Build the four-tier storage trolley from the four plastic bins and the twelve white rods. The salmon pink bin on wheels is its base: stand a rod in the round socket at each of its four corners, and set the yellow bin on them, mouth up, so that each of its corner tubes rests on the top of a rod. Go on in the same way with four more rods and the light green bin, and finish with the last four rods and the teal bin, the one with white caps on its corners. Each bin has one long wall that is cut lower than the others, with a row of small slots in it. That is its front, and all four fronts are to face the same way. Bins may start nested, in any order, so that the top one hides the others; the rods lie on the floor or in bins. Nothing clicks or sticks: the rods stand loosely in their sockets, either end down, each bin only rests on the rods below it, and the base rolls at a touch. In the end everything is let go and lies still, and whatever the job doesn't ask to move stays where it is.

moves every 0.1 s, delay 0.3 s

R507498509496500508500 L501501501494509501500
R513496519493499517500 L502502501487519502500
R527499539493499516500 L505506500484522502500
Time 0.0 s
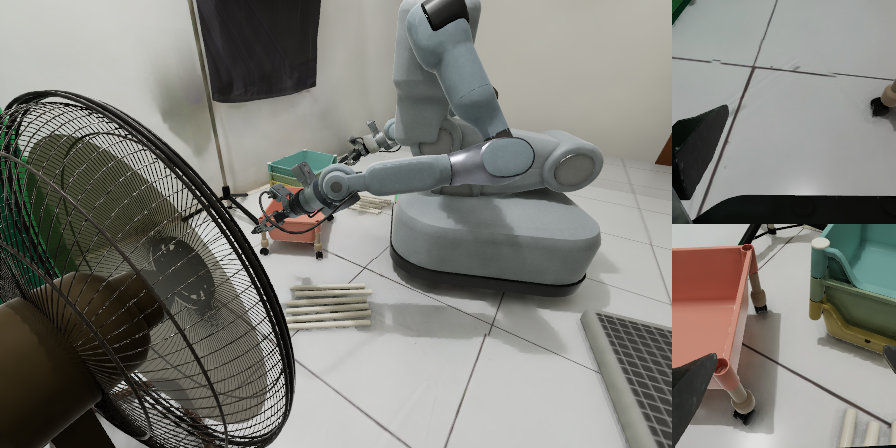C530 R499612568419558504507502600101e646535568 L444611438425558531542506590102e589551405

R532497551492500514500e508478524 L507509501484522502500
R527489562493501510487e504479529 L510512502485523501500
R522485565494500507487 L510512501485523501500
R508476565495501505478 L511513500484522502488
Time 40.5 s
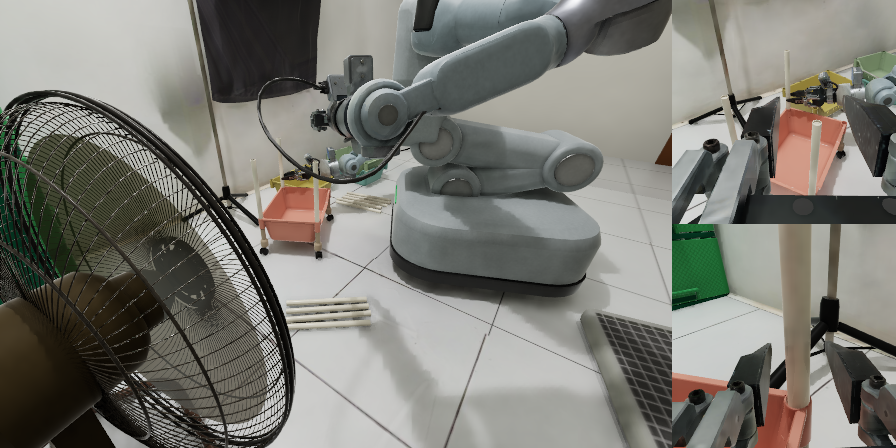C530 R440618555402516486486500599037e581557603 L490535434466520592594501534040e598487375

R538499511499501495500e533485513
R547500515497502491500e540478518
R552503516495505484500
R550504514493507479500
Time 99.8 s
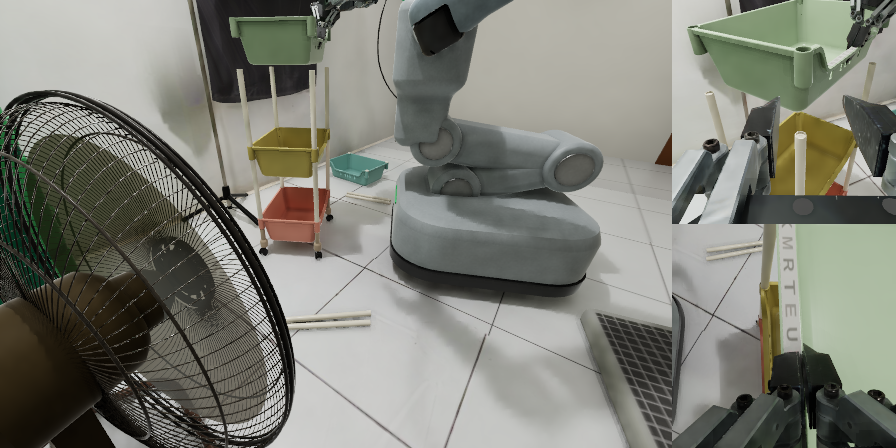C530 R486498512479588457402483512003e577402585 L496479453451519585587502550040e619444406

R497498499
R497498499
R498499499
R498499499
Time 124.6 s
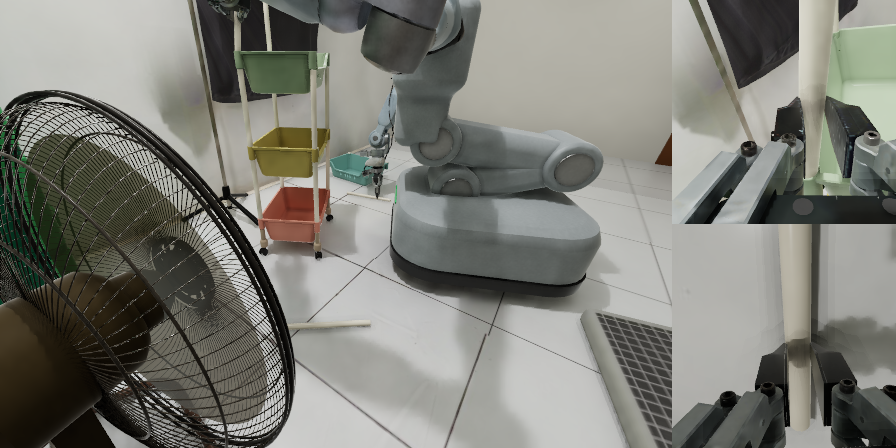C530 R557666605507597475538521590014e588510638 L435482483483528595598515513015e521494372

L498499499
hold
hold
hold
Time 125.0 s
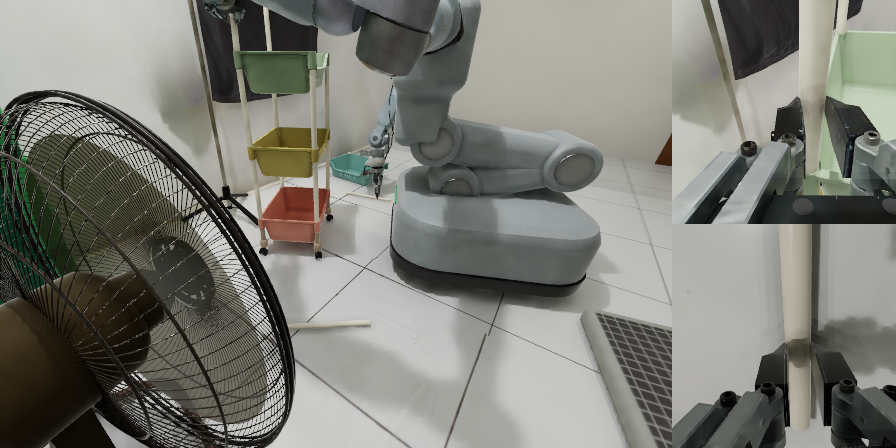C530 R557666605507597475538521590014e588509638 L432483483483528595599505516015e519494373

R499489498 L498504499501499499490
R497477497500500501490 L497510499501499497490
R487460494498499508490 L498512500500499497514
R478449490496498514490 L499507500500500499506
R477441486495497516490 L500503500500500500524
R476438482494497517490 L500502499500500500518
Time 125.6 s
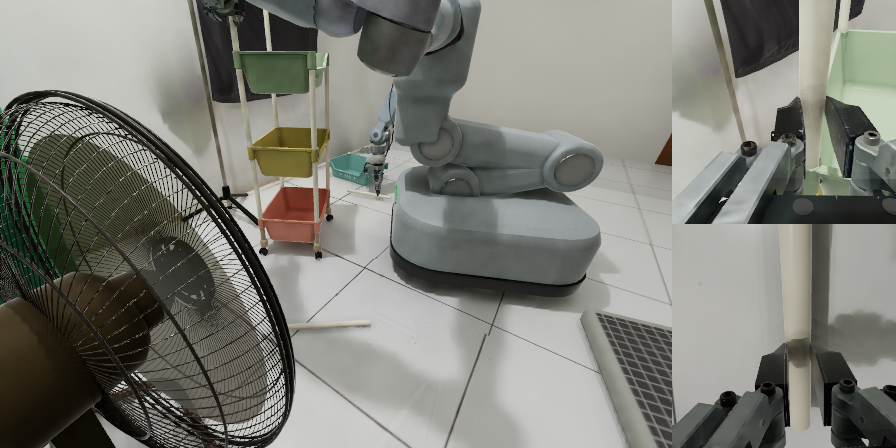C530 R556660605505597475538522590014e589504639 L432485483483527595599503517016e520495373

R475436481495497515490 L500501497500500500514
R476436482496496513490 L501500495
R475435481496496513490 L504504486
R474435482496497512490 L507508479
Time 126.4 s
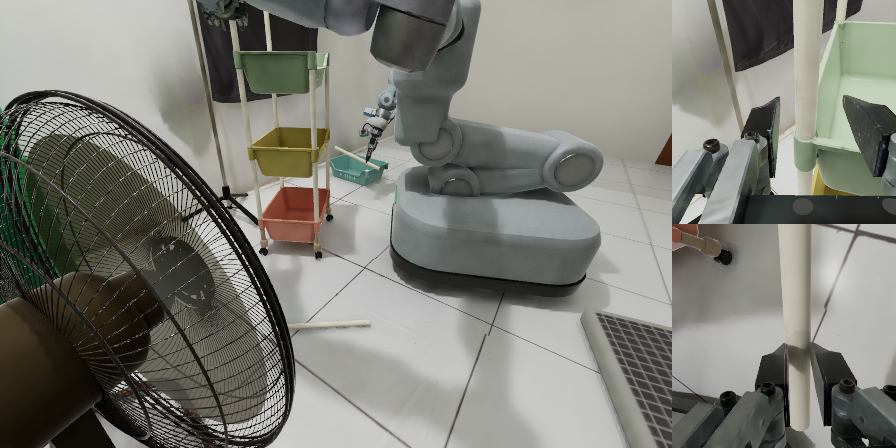C530 R536612596469588464518542589014e594462637 L434488477483527595599503517040e526492370

R477436483497496510490 L527561475493491489500
R477435483497495510490 L528562477492489486500
R477435483497495510490 L529561478491489486500
R477435483497495509490 L529559479492489487500
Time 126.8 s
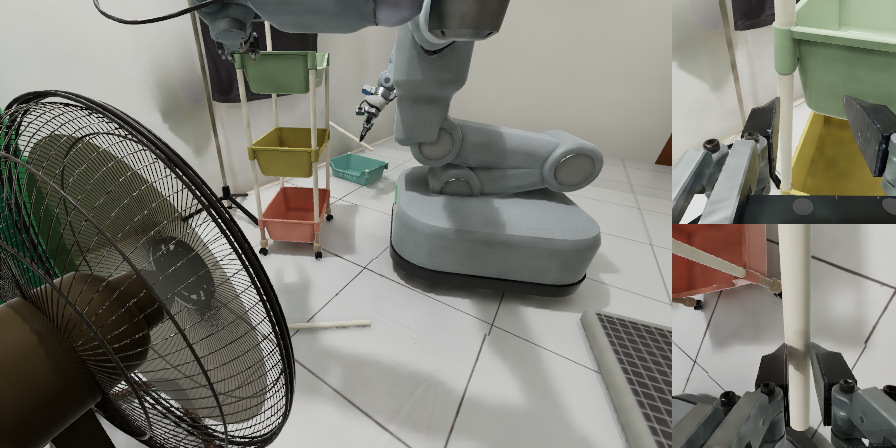C530 R527585590459582459507547588014e596442628 L441507464478532592597497525040e542483366

R478435483497495509490 L529558478493490487500
R477435483497495510490 L530559477493490487500
R477436482497495510490 L530558475493490488500e511473506
R478436482497494510490e517485472 L531557475492490488500e507474507
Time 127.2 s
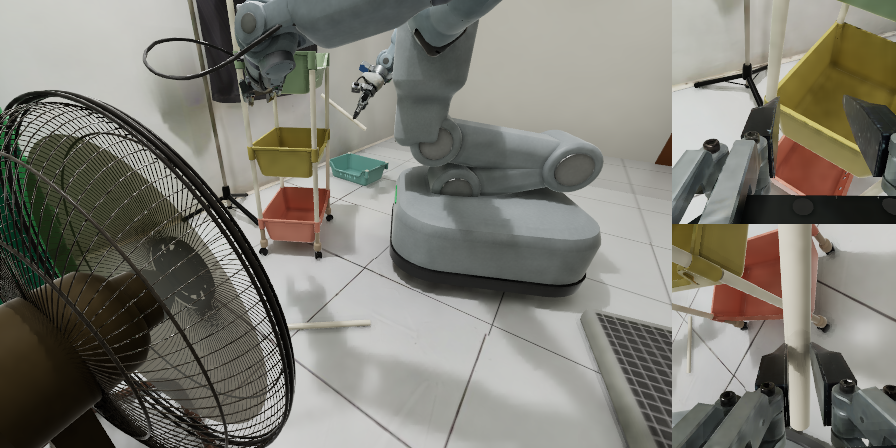C530 R518559584452574453496552586014e602427615 L451531454470547583589484542040e556471365

R478436482496493510490e517490476 L531557474492490488500
R477438482496493510490 L531556475493490488500
R476438482496493511490 L531556474493490488500
R476438480496493512490 L531555474493490489500
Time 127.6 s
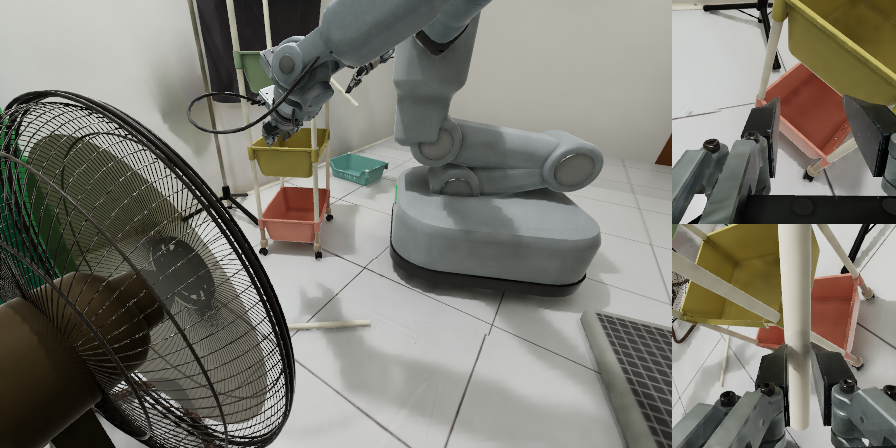C530 R508533577446564445482555582014e610420604 L461554443466561572579476557040e560461367

R475438478495492513490 L531555473492490489500
R475439476494490514490 L531555473492490489500
R475444475493489515490e499522528 L531555474492490489500
R475449475492489516490e493527536 L531555472492490489500e481506498
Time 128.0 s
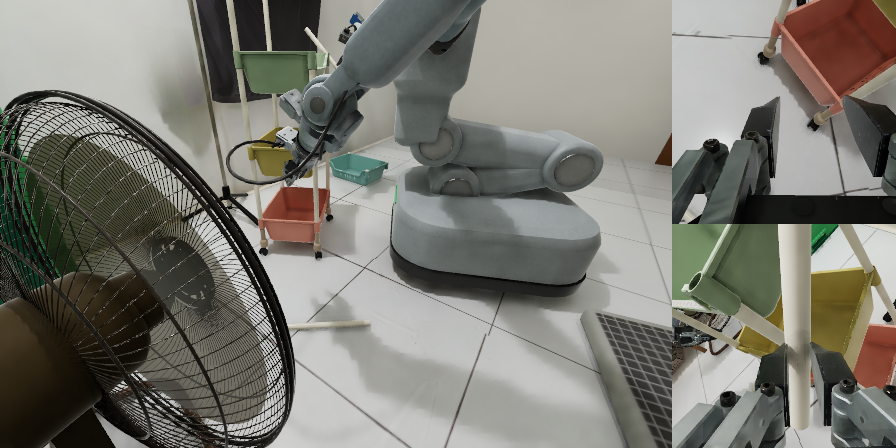C530 R498508569442551436466556575014e615421601 L472576432467573559565472571040e559458368

R478458476491489516490 L531555471492489489500e480510498
R481466478491488516490 L531555471491489489500
R486482483493491511490 L531555472491489489500
R489494488496495506490 L531555472491489488500
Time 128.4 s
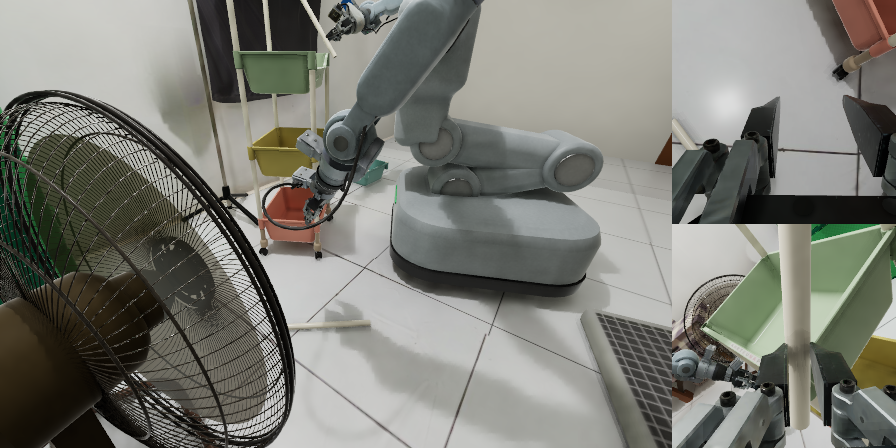C530 R488487559444531423444554563014e614430611 L484598420470584545549473583040e553461368

R494500494499498503490 L531556471490488488500
R498500498 L529555471489487488500
L529554474489487488500
L526553475488486488500
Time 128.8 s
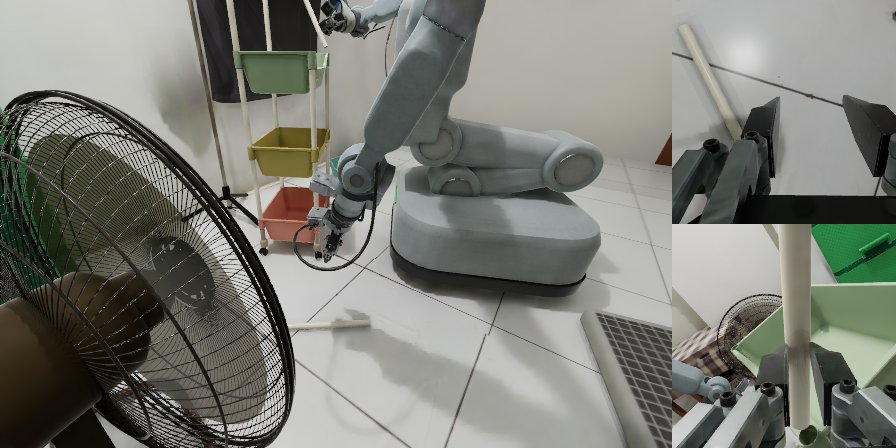C530 R483480553449517416431550552014e606439623 L495621409478593529530478593040e546470366

L522548479488486488500
L517542482489487489500
L511533487492490492500
L506527491494494495500
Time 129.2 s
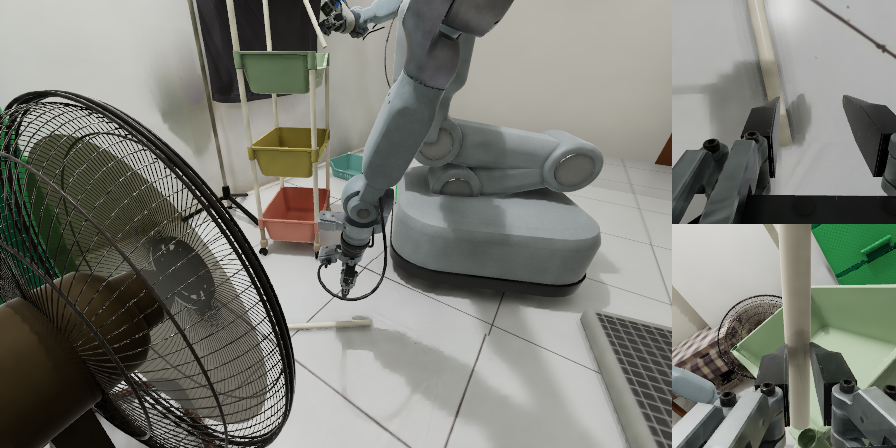C530 R483480552449517416430549552014e606439623 L506642399491599510508491599040e540484366

L503515494497497497500
L502505498
L500500497
hold
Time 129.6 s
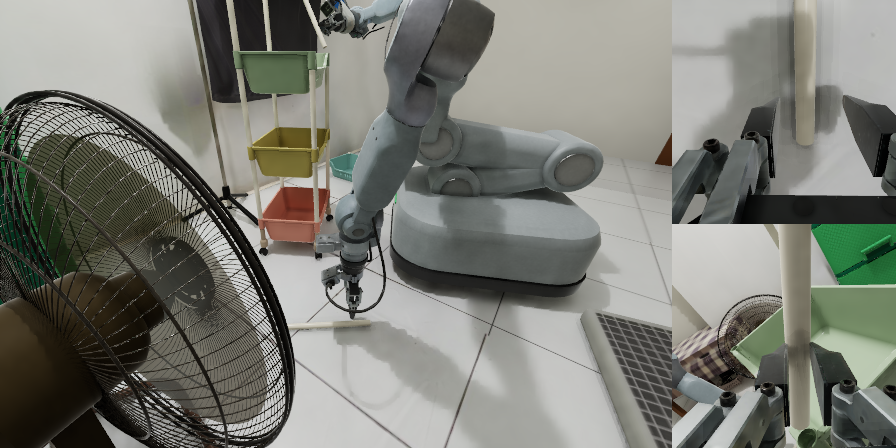C530 R483480552449517416430549552014e606439623 L510655395501600499495501600040e535497368

hold
R504504498 L498508499
R508508497 L495516500
R508509497 L497519500
R505506498 L499518498
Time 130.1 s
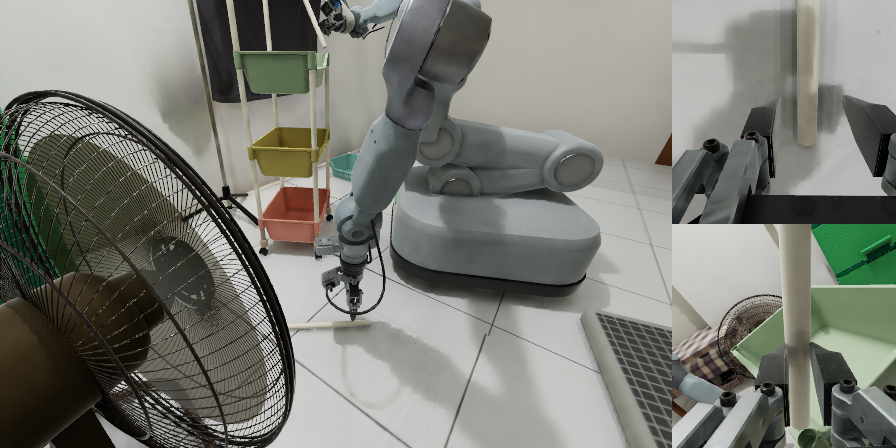C530 R483480552449517416430549552014e606439623 L510656395501600499495502600040e535498368

R502505499 L501516497
R501504499 L501513499
R500503500 L501508499500500500494
R499503500501500501490 L501504499500500500494
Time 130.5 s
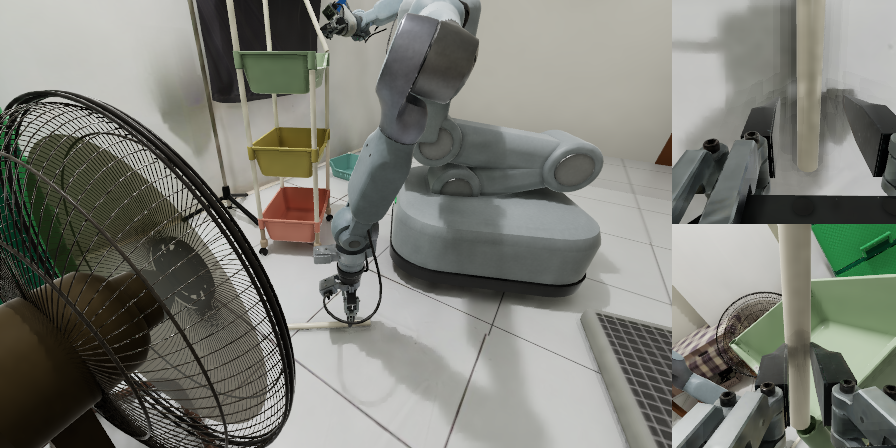C530 R484483552449517416430549552014e607439623 L509663395501600499494501600040e533504369

R501501500503499505490 L502502499499500500468
R502500499505498508490 L502501500500501500471
R505498496507498512490 L502501501500501500481
R507498495508498514490 L502500500500500500493
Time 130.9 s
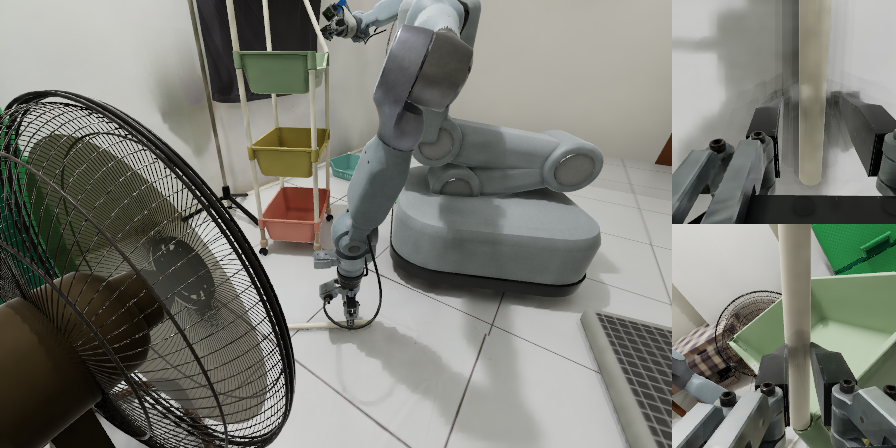C530 R484484552449517416429547553014e607440623 L508665394501600499494502600031e533506370

R509500494508497514490 L502500500500500500493
R508501495507498512490 L502500501500500500493
R507500496505499509490
R507502496505498508490
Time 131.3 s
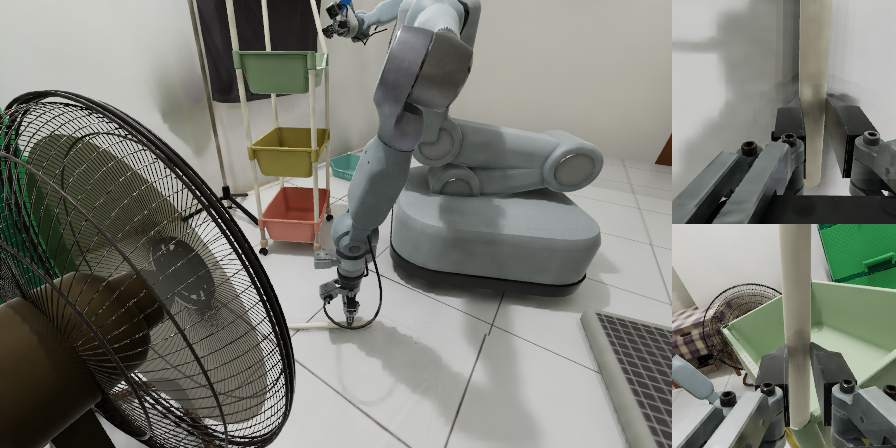C530 R486484551449517416421527554014e608440623 L509666394501600498494502600015e533506370

R506503496505498508490
R506503496504499508490
R506503496504499507490
R504502498502499503490
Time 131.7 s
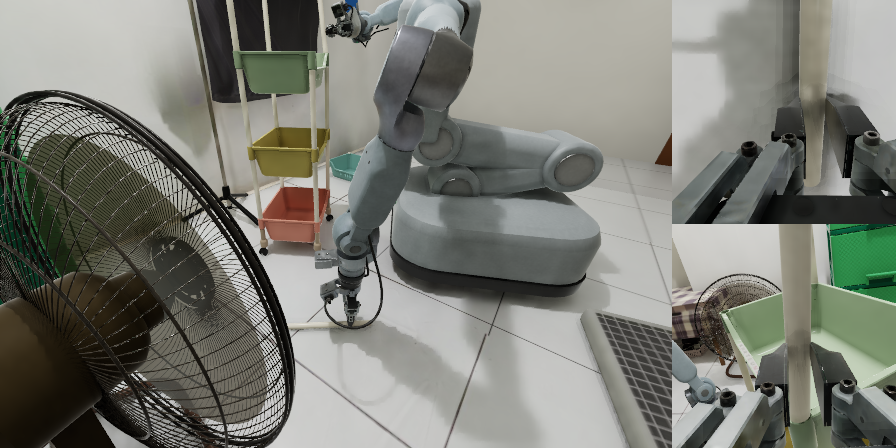C530 R489485549449517416416511553014e611441622 L509666394501600498494502600015e533506370

R501500499
hold
hold
R501505499500500501490 L498489501
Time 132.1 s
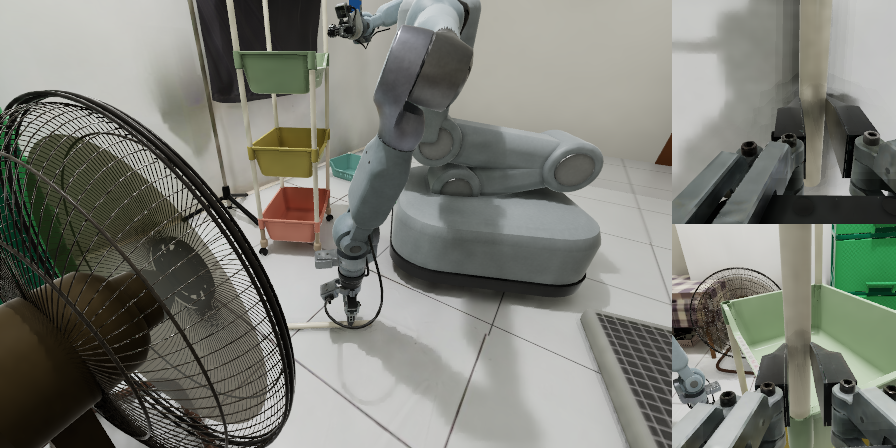C530 R490486548448517416415502553014e612441622 L509666395501600498494502600015e533506370

R502511499501500502490 L497477502
R502511499501500501514 L490460508502501501490
R501506499500500500506 L485450515504502503490
R501503500500500500523 L481441519507506506490
R501502500500500500518 L481437523511509507490
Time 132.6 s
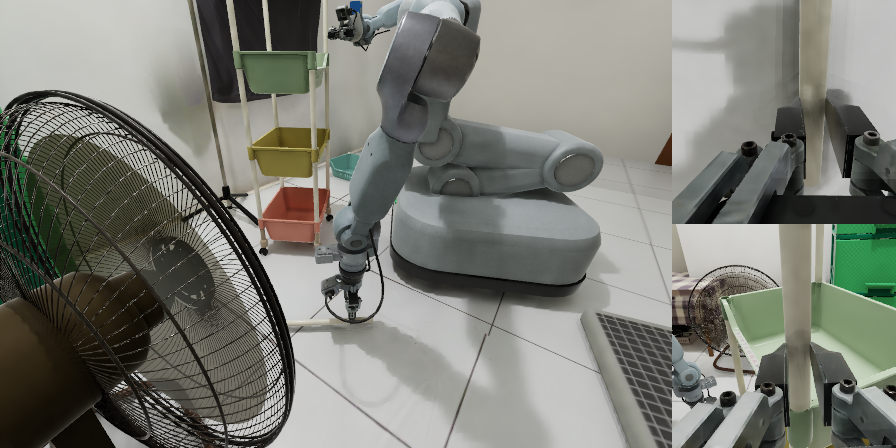C530 R490488548448517416415500553015e612441622 L510659394502600498495502600015e534500369

R502500502500500500513 L481436524512509507490
R503500503 L480436523511509508490
R506503513 L481436524511509508490
R509506522 L481437524511508507490
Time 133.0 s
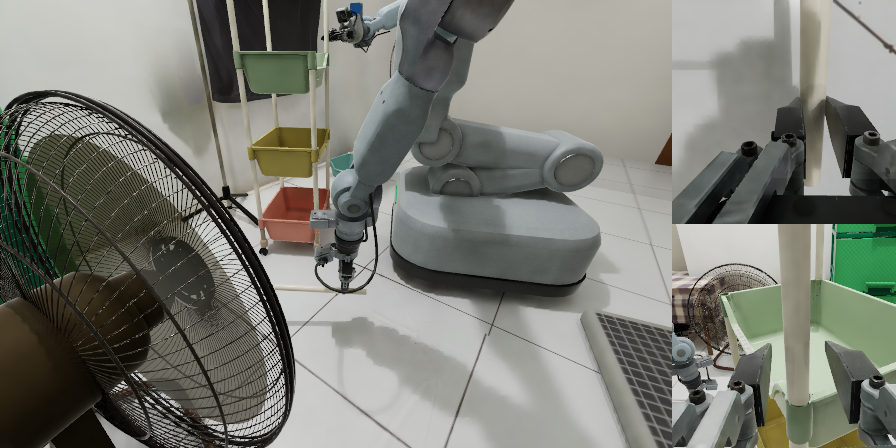C530 R491489548448516416415500553037e611441622 L504636400495599509504491600015e541482366

R508521533500502499500 L481437525510508506490e516455510
R507535538501503498500 L481437524510508507490e514456513
R504547542502511494500 L484438524510507507490
R503553543503517491500 L485438523509507506490
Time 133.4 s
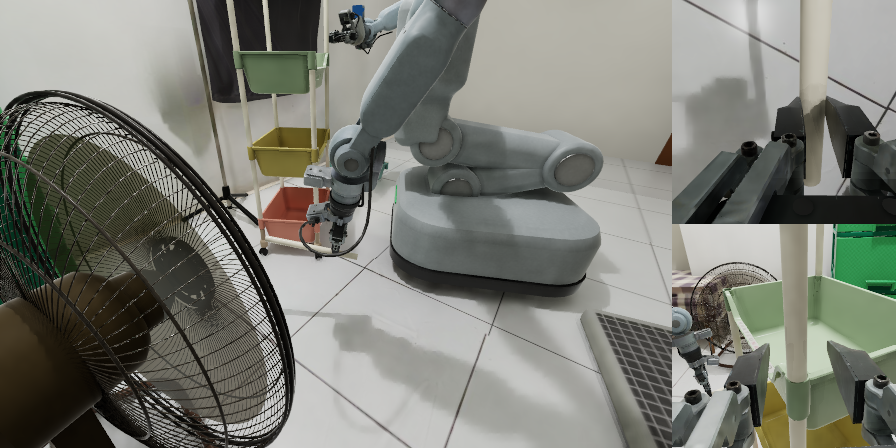C530 R494491554448516416415499552038e613440621 L497611410488596526517476596015e551463367

R505556542503521489500e506489488 L483437525509507506490
R506557540504522489500e506493491 L482437526510506507490
R506555538504521490500 L483437525510506507490e517472517
R507554537503519490500 L484437525510506507490e514473517
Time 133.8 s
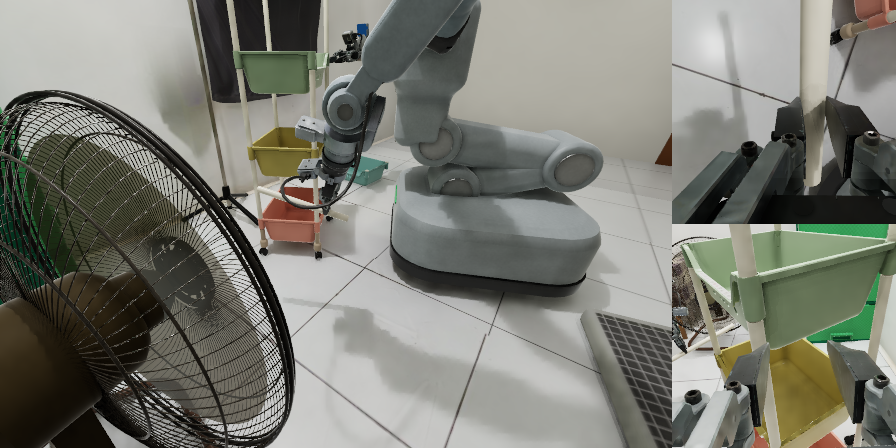C530 R495510571436524427425503566038e612437619 L492585419484590541529465589015e558447373

R508556538503518490500 L485439525510506507490
R508556538503518491500e498513511 L486439527510506507490
R509556539503518492500e500519514 L485438527510506508490
R508555539503517493500 L485437528511506508490e512487512
